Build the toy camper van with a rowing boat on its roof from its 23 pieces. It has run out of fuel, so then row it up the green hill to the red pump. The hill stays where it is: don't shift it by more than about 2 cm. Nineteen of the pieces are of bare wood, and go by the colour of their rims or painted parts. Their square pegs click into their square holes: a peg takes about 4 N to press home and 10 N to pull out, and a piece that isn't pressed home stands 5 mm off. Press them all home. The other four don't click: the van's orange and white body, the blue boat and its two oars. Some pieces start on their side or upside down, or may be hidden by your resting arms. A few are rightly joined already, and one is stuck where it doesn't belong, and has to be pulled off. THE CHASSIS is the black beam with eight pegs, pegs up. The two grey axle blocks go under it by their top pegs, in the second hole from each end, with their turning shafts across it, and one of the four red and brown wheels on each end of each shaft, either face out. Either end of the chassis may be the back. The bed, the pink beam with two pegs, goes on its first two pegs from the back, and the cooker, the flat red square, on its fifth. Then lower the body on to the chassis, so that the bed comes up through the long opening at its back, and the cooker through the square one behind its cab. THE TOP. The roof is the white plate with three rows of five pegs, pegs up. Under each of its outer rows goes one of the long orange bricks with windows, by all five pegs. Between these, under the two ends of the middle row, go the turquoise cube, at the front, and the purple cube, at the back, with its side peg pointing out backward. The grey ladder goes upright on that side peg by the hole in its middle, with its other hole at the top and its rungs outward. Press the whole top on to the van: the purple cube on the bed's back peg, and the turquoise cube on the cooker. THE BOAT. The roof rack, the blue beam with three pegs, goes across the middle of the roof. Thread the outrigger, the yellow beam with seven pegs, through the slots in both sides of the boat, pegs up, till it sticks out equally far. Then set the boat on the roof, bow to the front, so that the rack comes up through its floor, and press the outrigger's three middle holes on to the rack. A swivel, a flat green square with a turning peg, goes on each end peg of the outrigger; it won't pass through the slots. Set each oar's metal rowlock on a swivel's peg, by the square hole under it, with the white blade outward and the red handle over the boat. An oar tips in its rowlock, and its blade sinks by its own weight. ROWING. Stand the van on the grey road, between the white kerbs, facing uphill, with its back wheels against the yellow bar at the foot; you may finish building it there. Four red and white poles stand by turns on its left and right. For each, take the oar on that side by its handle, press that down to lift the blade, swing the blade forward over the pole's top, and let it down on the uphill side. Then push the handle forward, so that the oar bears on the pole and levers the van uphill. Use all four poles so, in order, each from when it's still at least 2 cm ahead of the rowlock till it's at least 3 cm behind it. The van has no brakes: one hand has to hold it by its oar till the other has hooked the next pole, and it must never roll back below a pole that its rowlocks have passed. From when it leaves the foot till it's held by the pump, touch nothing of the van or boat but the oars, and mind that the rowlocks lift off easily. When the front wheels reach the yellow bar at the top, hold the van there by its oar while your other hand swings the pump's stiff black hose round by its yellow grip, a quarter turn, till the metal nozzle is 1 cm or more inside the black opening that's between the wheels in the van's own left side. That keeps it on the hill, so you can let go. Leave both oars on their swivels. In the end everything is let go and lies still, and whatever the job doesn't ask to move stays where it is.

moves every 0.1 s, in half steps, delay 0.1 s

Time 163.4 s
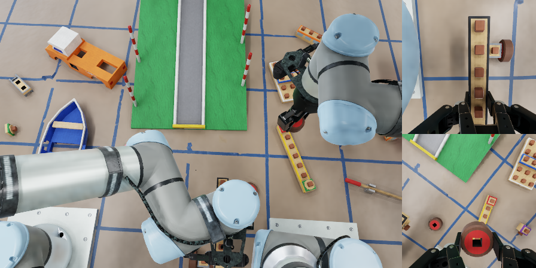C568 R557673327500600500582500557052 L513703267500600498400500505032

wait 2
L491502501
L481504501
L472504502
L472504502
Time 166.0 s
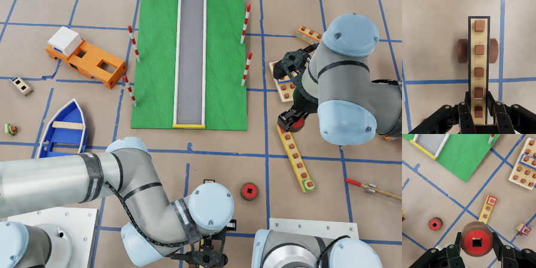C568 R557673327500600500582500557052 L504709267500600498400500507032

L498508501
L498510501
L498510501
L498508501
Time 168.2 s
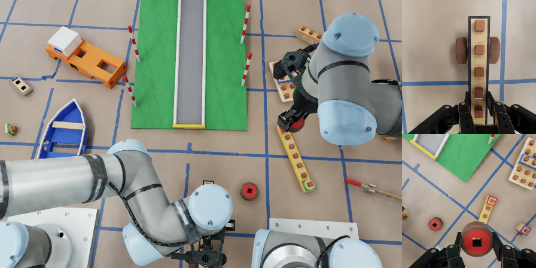C568 R557673327500600500582500557052 L503712267500600498400500506032

L502504499
hold
hold
hold
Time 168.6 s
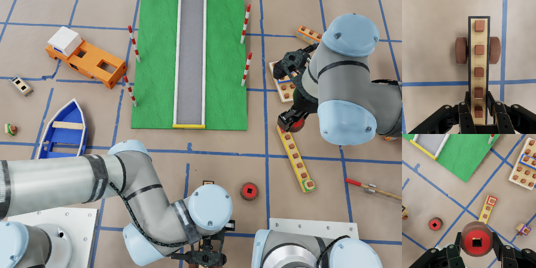C568 R557673327500600500582500557052 L503713267500600498400500506032

hold
L502502499
L500504500
L500506500
L500506500
L498508501
L497508499
L497508499
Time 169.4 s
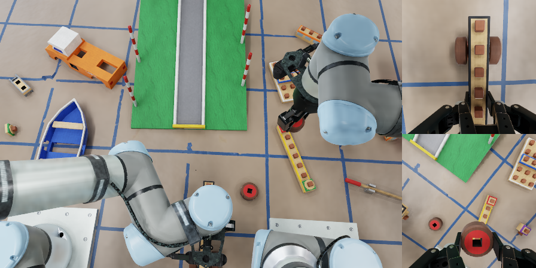C568 R557673327500600500582500557052 L504713267500600498400500506032

L497508499
L497508499
L497506499
L497506499
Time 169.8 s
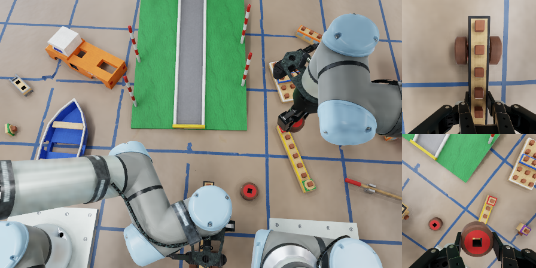C568 R557673327500600500582500557052 L504714267500600498400500506032

L497504499
hold
hold
hold
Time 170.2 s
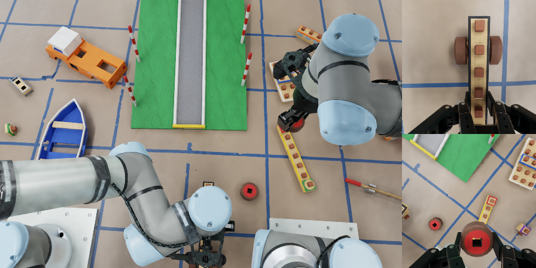C568 R557673327500600500582500557052 L503715267500600498400500506032

hold
hold
L500502500
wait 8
R501488497 L500488500
R501476497 L500476500
R501464497 L498466501
R500466500 L501466502
R499462498 L501462504501500494490
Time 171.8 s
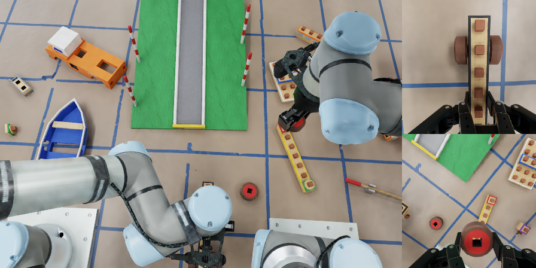C568 R557671327500600500582500557052 L503713267499600498400500506032

R498460497 L497462507502500492490
R497456495 L497458509501500487490
R497452492 L494458509500500486490
R497450492 L495458511500500486490
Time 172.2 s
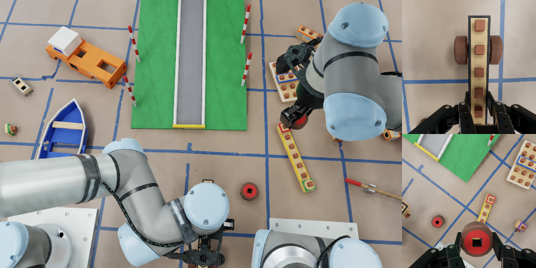C568 R557667326500600500582500557052 L503709267502600498400502506032

R497448492 L495456511500500486490
R497456492 L497462509499500488490
R495458489501498502490 L495464511500500486490
R491460484502496503490 L494464512499498484490
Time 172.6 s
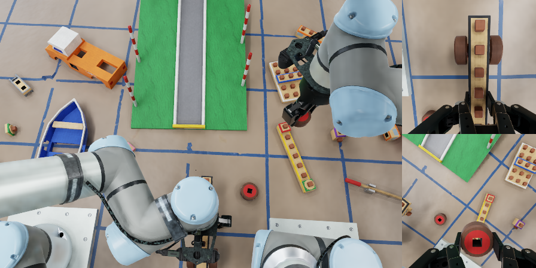C568 R557661326500600500582500557052 L502704269508600498401508506032

R489460481503494505490 L492462513500498483490
R487460478505494504490 L491460516499498481490
R486458476505494504490 L491460516499500481490
R486458476505494504490 L491458516501500480490
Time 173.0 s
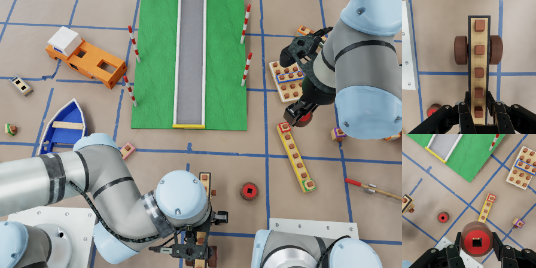C568 R555656323499600501581500558052 L501700270514599498401514506032

R486458476505494504490 L490460514499500481490
R481468472506492505490 L491460516500500478490
R478476469507490507490 L490460517500500478490
R475484464507488507490 L490460517500498478490
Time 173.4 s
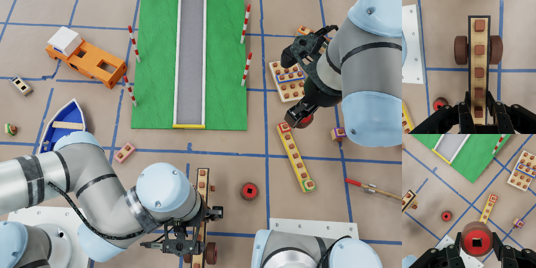C568 R554652320497600503580501560052 L500696272522598497403522506032

R472490463508488509490 L488458518500498478490
R471496459508486509490 L488458518500498478490
R470496460508486509490 L488458518500500478490
R469504463508486509490 L488460518500500478490
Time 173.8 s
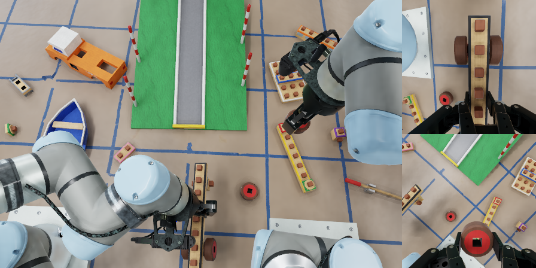C568 R550650316494600506576501564052 L498691274530595497405531505032

R468510464508486511490 L490462517500500478490
R469516466508486511490 L490462517500500478490
R467522467508486511490 L490464517500500478490
R468524468508486511490 L490464517500498478490
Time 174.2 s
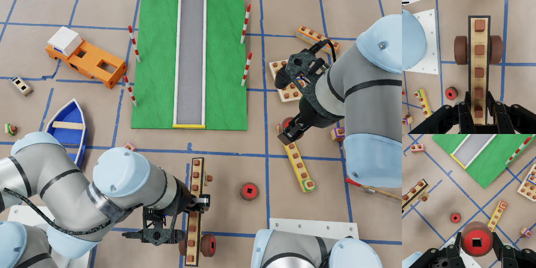C568 R547651312489599509573502569052 L497687276539592497408539505032

R467524470510486510490 L490464517501498480490
R468524471510486510490 L490466517501498480490
R469526473510486510490 L490466517501500480490
R468528476508486511490 L488468518501500480490
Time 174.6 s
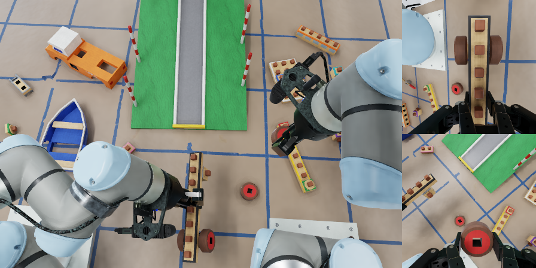C568 R543654308484598512568502573052 L496683278546589497412546504032

R470530477507486510490 L488468518499500481490
R469532480507486510490 L488468518499500481490
R469532480508486511490 L488468518499500481490
R467534481508486511490 L488468518499500481490
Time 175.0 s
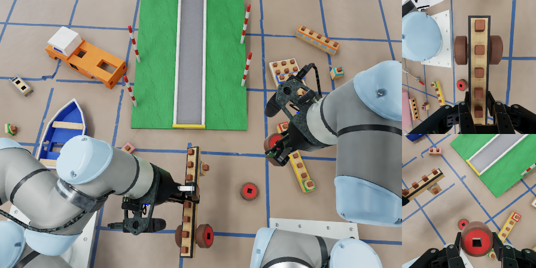C568 R539657305479597514564503577052 L494679280553585497415553504032

R469532480508486511490 L488468518499498481490
R469534483508486511490 L487472516500498483490
R469534483506486513490 L487474516500498483490
R468536486506486513490 L489478515501500484490
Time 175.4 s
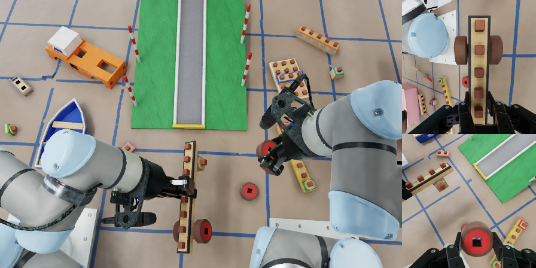C568 R535661303474595515559503581052 L493675282559580497420559503032

R468538486505486511490 L489480515501500484490
R468538486505486511490 L489480515500500486490
R468538486505486511490 L489480515500500486490
R468538486506486513490 L489482515500500486490
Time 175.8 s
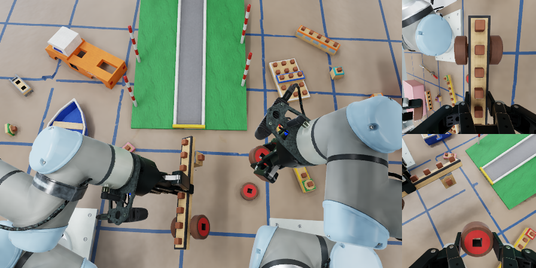C568 R532665301468593516554504584052 L492673284564577497424564503032

R476528490506490508490 L494486512500500490490
R475528493506490508490 L494492509502500492490
R475530493504490509490 L497496507501500494490
R474534494505488511490 L496500505
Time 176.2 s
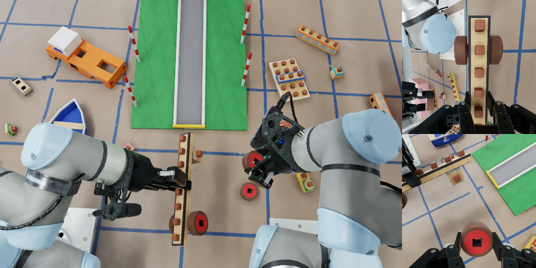C568 R528669300464592516550504587052 L490671286568574497427568503032

R470536492505486511490 L496502505499500496490
R468538493505486511490 L496504505
R468538493505486511490 L496506505499500496490
R468538493505486511490 L498506504
